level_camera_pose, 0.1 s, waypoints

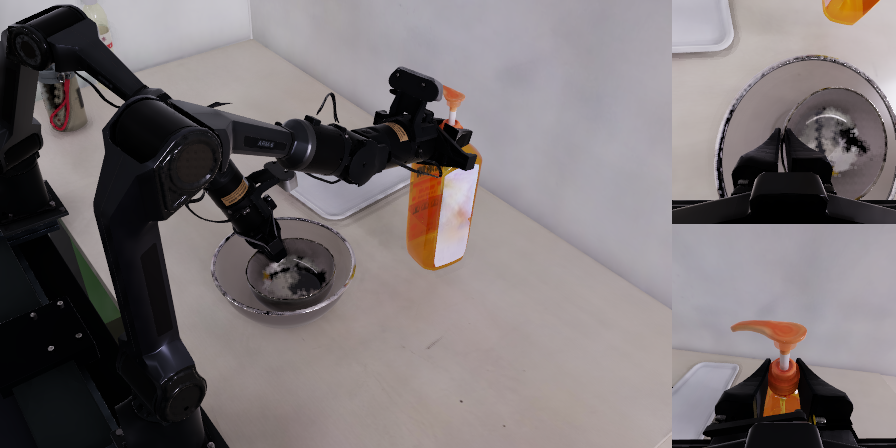R 169 498 825, 70 25 66, 69 0 -73, 34. L -91 700 799, 44 90 6, 47 -17 -87, 8. Camera 763, 0 63 78, 100 -1 0
R542625456570525566569500427034 L477675450544590506547483413008

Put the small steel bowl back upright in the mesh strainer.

R542625456570525566569500427000 L476678451542590507547485413000
